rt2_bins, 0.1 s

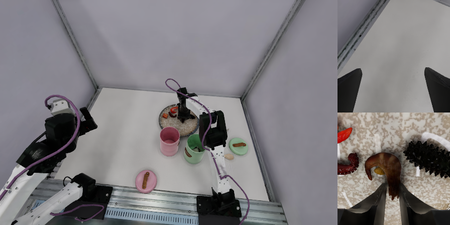R 481 -126 31, 34 0 -94, 3 -100 1, 19. L 226 337 297, 85 41 -32, 45 -89 7, 89. Camera -113 -68 834, 62 4 -78, 9 -100 2

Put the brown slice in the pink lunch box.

0 128 128 140 128 129 128 255 128 128 128 128 128 128 0
